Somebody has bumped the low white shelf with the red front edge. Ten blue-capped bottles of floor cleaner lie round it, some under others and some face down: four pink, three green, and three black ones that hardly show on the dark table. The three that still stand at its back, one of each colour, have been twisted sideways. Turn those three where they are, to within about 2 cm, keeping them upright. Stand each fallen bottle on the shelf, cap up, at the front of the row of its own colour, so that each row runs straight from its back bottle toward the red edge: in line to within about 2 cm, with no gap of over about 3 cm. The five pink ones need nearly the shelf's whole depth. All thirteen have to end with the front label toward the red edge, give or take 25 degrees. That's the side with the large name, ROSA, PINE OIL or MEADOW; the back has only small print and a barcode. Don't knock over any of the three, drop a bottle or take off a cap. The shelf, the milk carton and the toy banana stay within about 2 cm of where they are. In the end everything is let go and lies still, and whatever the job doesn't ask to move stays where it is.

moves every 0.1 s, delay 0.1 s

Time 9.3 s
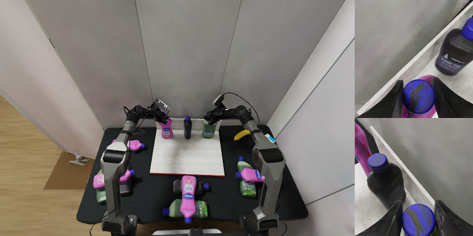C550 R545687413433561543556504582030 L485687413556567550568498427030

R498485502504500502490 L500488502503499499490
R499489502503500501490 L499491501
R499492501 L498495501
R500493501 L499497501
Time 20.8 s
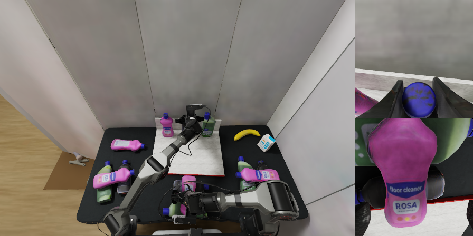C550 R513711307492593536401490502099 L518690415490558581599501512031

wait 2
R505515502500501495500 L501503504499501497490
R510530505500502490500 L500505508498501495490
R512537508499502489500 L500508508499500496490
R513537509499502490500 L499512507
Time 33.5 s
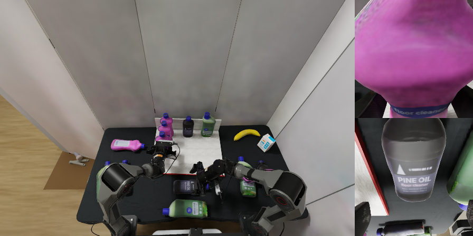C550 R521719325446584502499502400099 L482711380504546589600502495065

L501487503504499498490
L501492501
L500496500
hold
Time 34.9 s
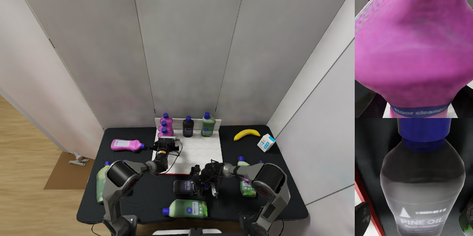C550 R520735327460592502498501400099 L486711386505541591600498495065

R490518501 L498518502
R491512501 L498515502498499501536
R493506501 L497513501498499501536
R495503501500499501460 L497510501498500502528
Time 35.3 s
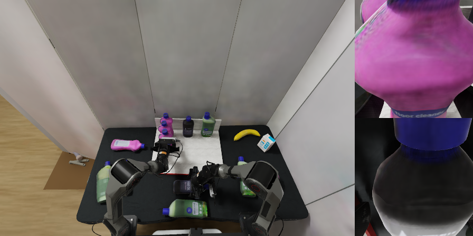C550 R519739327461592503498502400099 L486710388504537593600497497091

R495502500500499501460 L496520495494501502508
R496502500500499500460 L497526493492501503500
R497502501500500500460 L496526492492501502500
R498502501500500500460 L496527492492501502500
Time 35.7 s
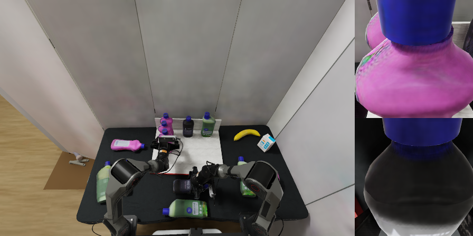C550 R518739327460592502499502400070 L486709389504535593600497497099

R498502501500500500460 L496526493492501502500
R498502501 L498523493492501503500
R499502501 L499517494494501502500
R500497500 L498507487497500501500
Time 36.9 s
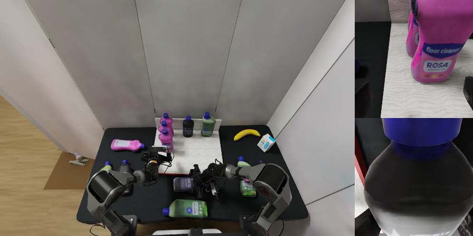C550 R518731330449585510509517402070 L471714366508560580600491497099

R500472536535486499490 L444509474477501496500
R499470538535486497490 L442508473477500498500
R498469539536486495490 L438507472476499500500
R498467543536486492490 L433505469473497501500
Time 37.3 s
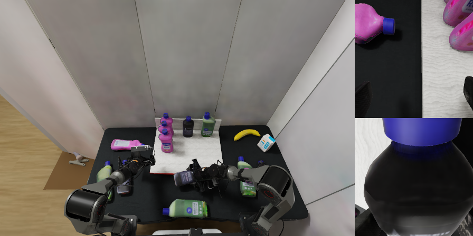C550 R519728340449581530525548416070 L450718357510580560599485503099

R498463546537485490490 L427502468471495502500
R497461547537486489490 L424499467471493503500
R496464539528490490490 L450497478481496502500
R497464541528491488490 L450500476479496502500
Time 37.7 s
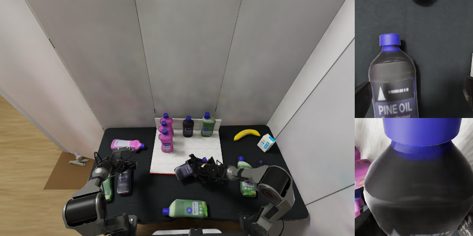C550 R519722352452573548546568442070 L427719346505594533598490514099

R497463544529490483490 L444500474476495501500
R497460549532489479490 L432499470472494502500
R497459551533489476490 L439498470472494501500
R497459551532489475490 L449498473474495501500
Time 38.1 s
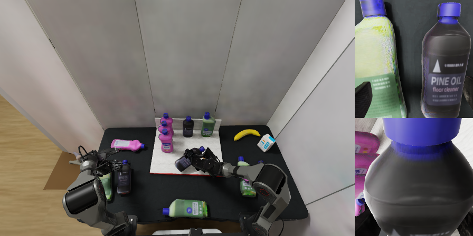C550 R519717365461567562567568469070 L407719337503600506597495522099

R497461550530489473490 L463498480480496500500
R497462549529490472490 L473498485484496500500
R497465547528491470490 L485498492490498500500
R497467547527492469490 L493497497495499500500
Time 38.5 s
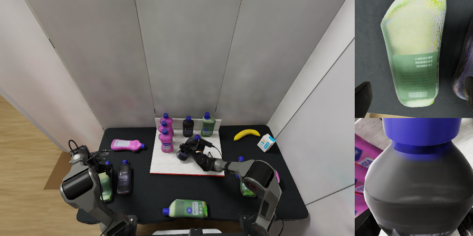C550 R518714379472560575588547495070 L397720331504599486596500527099

R496471542525492470490 L498497500
R496473539523493472490 L499497501
R497474532520494477490 L499498502
R497474527518496481490 L499498502
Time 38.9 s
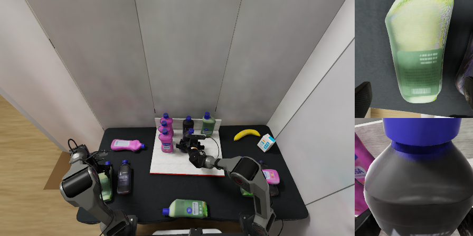C550 R516716390483553583598516510070 L397719331505599484596500527099

R498473521515497486490 L499498501
R499473517512498490490
R500472512510499495490
R501472510508500498490
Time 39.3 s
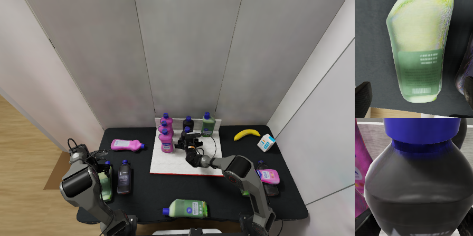C550 R516717394486549586599502515070 L397719331505599484596500527099

R501472509508500500490
R501472508508500500490
R501472508507501501490
R501472508507501501490
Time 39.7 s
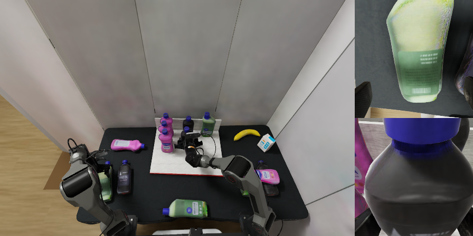C550 R516717394486548587599500515070 L397719331505599484596500527099

R501474508507501501490
R501477506506501501490
R500482504504500502490
R500488502
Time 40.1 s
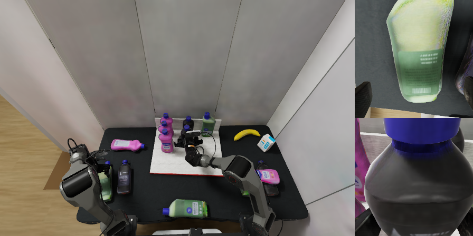C550 R516712395487544589599500515070 L397719331505599484596500527099

R500494501
hold
hold
hold
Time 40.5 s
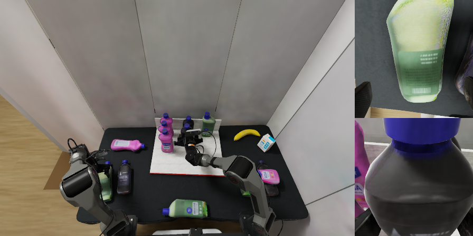C550 R516710396486543589599501515070 L397719331505599484596500527099

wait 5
R501505505499500500490 L501516498495500499500
R503509511498500501490 L502532495490500498500
R505511515497500501490 L503541493488500497500
R505515517496501501490 L503543494489501498500
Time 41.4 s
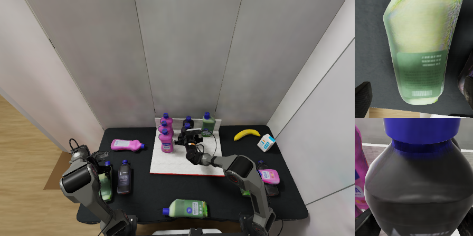C550 R516710398485544589599503515070 L397727329508596475596499528099

R504518513496500500490 L503535495494501499500
R502519509497500499490 L504528495497501500500
R500520503 L504522494
R498521501 L504519494
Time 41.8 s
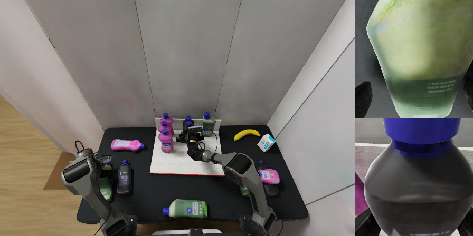C550 R518715402487546588599503514070 L398736328509595470596500528099

R498519500497499500531 L503513496
R499517499497500499531 L502508498
R499513499498500499524 L502505499500501500460
R501521495496500498505 L502504498500501500460
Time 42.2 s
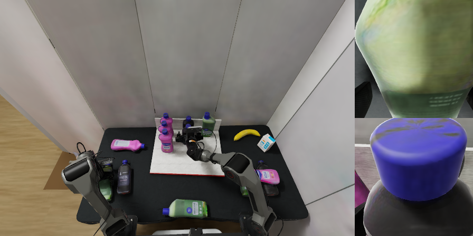C550 R517713404485543589599505514099 L398739327509595470596500528084

R502526493494499497500 L502503498500501500460
R502527493493499498500 L502503498500501500460
R501528493493499498500 L502503498500501500460
R501528492493499498500 L502503498500500500460
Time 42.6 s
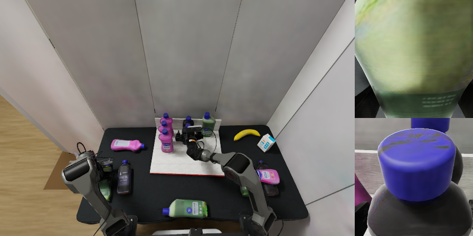C550 R517712404485542589599504514099 L398739327509595470596500528078

R501526493494499498500 L502503498
R501524493494500498500 L501502499
R502516489496500499500 L501497499
R502507485 L502493499
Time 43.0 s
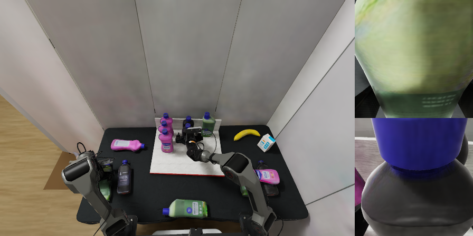C550 R517718402486547587599503515099 L398739327509595470596500528078

R504497473 L502480498
R502486463 L501466499
R501478459504494499500 L500461507506508505490
R501475459506489498500 L498460517513514511490
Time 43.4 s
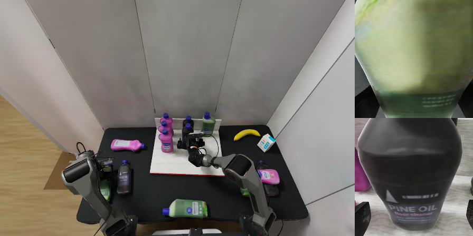C550 R520719391485550585599502516099 L399734326508595470596501527078

R501474461509478496500 L499465529519521515490
R501472463512470495500 L501470536523524517490
R499471463513465495500 L503472542525526518490
R499472463513464495500 L505471547526526518490
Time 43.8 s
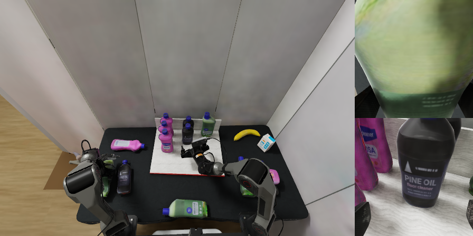C550 R522712378463544582590494543099 L400727334487599490599514504078

R498473462512464496500 L508467551526526517490
R498473461512464496500 L510464554527527517490
R499474459512465495500 L513460555528527516490
R499474458512465495500 L516457557529527515490
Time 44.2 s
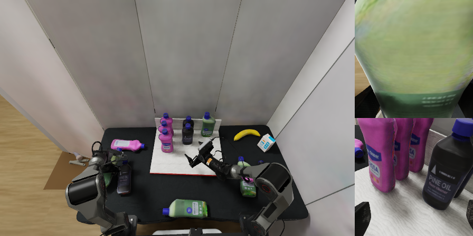C550 R523706366436538566566483574099 L404722346471594518592532478078

R500474457513465495500 L522455557530528513490
R501473456513465495500 L527453557530529511490
R502475457512467495500 L535453554530530509490
R503478459510468494500 L542452551530531507490
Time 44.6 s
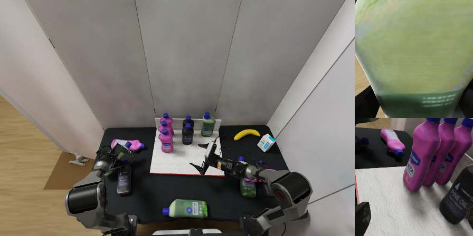C550 R526698353417536543533469589099 L411716359471583548577550460078

R503482466508473495500 L557456542528533501490
R504483474507477495500 L570461534526535496490
R503484483505483497500 L582469520521535489490
R502486488504488498500 L589474508516535485490
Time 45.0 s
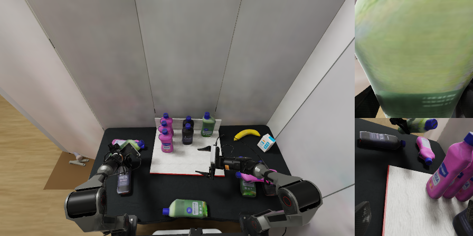C550 R528695344411540523506462592099 L429712367494571570559559445078

R500489493503493500500 L593477497511533482490
R499491497502496501500 L594479490508532481490
R498492499 L591478485505531480490
R498492500 L590479482503531480490
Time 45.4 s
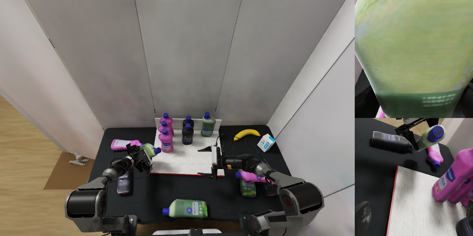C550 R529694343411541519501461592099 L458713362532566568545552428078

R498492500 L590480479501532479490
R498492500 L590481477500532479490
R499494500 L590477481501533479490
R499496500 L590473486503533478490
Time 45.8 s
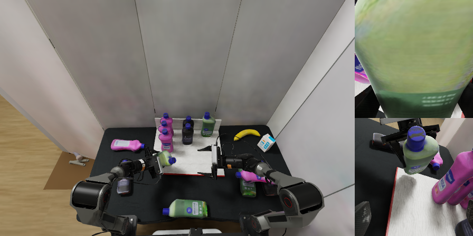C550 R528693343410540518501460592099 L485715353565561545524540412078

R500498500 L581470493504530479490
L572469496505526480490
L560470498505521482490
L552470499505519484490
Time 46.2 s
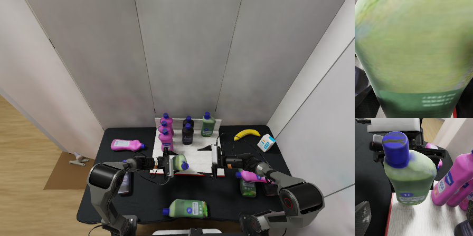C550 R528692343410539518501460592099 L507714349584550522502537407078

L535471501505512487490
L521471504505506490490
L513472506504502491490
L510473507504501492490
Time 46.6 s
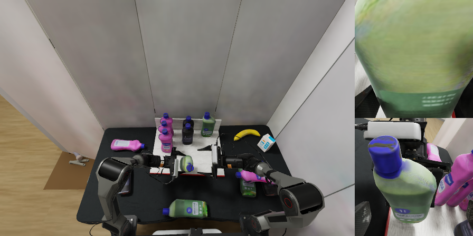C550 R528692343410539518501460592099 L513714348587546514495537407078

L510473507504501492490
L510472507504501492490
L509476506504501493490
L506482504502500495490
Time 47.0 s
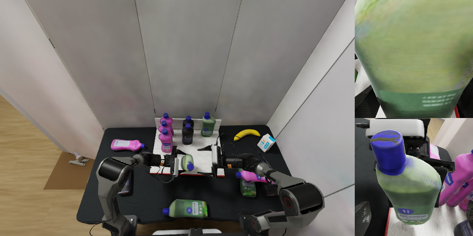C550 R528692343410539518501460592099 L515710349590542514495539408078

L503488503501500497490
L501494502
L500497501
hold
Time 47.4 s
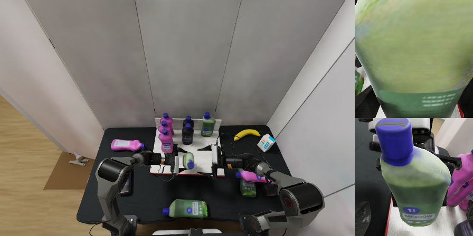C550 R528692343410539518501460592099 L516708350591540514496540409078

hold
hold
hold
R485506503502501500500
R471512506504501501500
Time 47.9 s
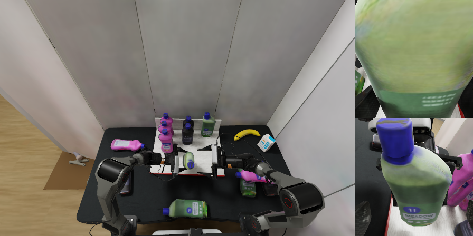C550 R527692343410539518501459591099 L516707350591540514496540408078

R467515508503501500500
R472516511
R477514510
R480513509
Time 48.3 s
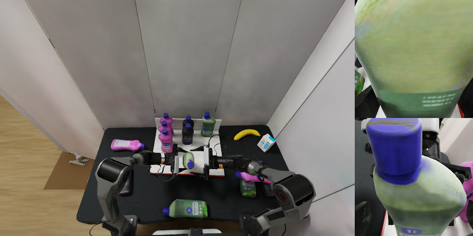C550 R517696345409538519501456590099 L516707350591540514496540408078

R486511507
R491509505
R495507503
R497506502
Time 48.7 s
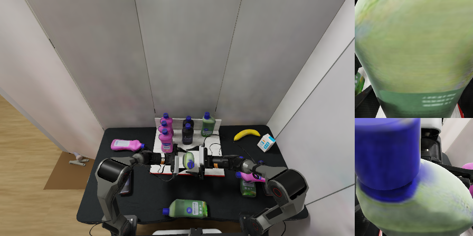C550 R514697346409537520501456590099 L516707350591540514496540408078

R498505502499501499460
R499506502499501499460
R499506502499501499460
R498507500499501499460
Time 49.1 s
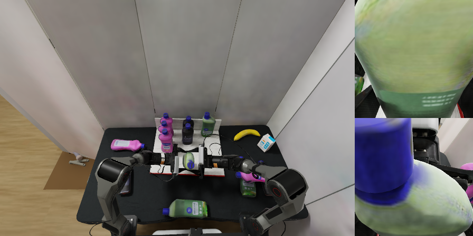C550 R514697346409537520502455589080 L516707350591540514496540409078

R499506500499501499460
R500506500498500499460
R500505499
R500505499
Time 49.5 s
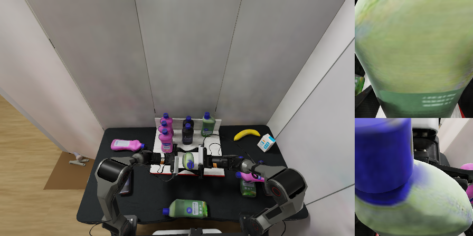C550 R513697347409537521502455589080 L516708350590540514496541409078

R500503499 L501500499500499499523
R500502499 L501501499500500499523
R500501499499500500490 L501501500500500499518
R499491498502499503490 L499509499
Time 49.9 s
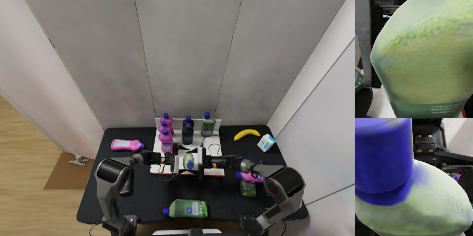C550 R514700347411540521503459591080 L516706350591538515497542409099

R499489498504498503490 L499510499498500503500
R499488498504498503490 L498512499498500503500
R501486497504498503490 L486507497498500503500
R503485496504498503490 L474501496498500503500
R512482494504498503490 L462498494497495504500
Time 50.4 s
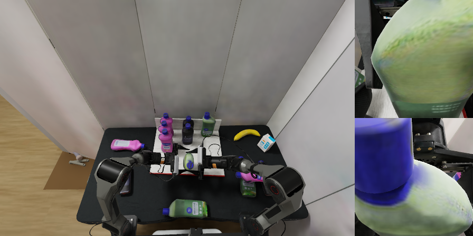C550 R514701347411540521503460591080 L515705350591538514496542409099

R520479492505498503490 L454498495496490505500
R522478499503507506490 L453510499492478508500
R517473509502516510490 L453527499489469513500
R516469525502527514490 L451540500486462516500
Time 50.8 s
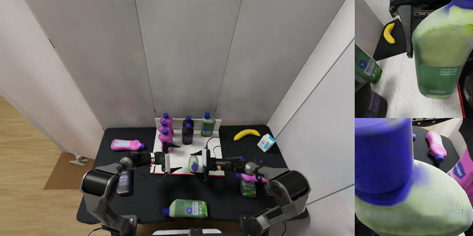C550 R522703345414544526508463592080 L503698349587538530515539409100

R516467538502533515490 L447544502485459518500
R519467546502537515490 L442546501483459518500
R521467550501538515490 L439546499482459518500
R523465552502538515490 L435546497480460518500
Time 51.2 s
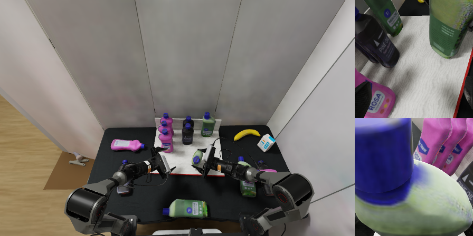C550 R528704357429543555547471583080 L489703351562551559552530420100

R525465554502538515490 L432545494478461519500
R525464557502538514490 L428543491474463519500
R526463559503538514490 L426542487470464518500
R528463559503539514490 L423537485466465517500
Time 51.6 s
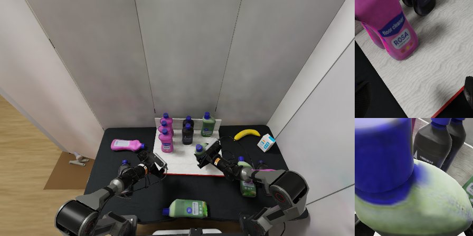C550 R536706371455547576580484558080 L470710351528570566581520445100

R530465559503539513490 L423532483463466515500
R530469554502537511490 L423529478460468511500
R529472550502535509490 L423528475457469508500
R525474541502529507490 L427527472455472505500
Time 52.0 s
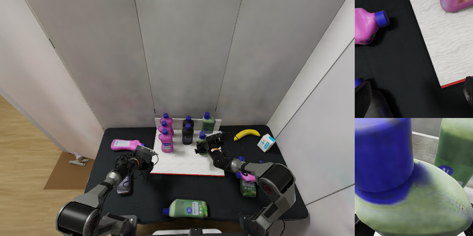C550 R542707386482552583597496523080 L448712351501589545597510478100

R523476535503525505490 L432525469454474501500
R519474526505518503490 L443522469458478498500
R516475521506514501490 L454519468461482496500
R513474515506509500490 L467517470466487496500
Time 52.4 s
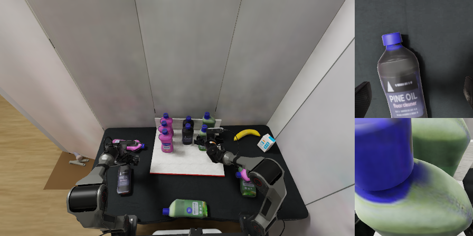C550 R545708393497555583600502503080 L429715350497599511600502508100

R512474512507506499490 L476515471470490496500
R511475510507504499490 L485514472477495497500
R510474510507504499490 L491513473482499499500
R510474510507504499490 L495513475485502500500
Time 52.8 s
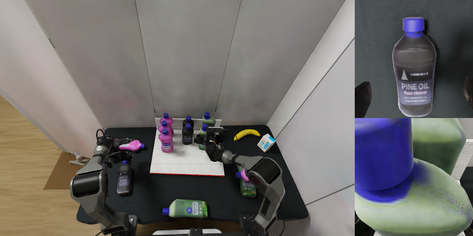C550 R546708393498556583600502501080 L424715349502600497598499518100

R510474509507503498490 L496513477486503500500
R508476508507503499490 L496513477487503500500
R505479507506502500490 L496512477487503500500
R503483505505501501490 L496510480489503500500
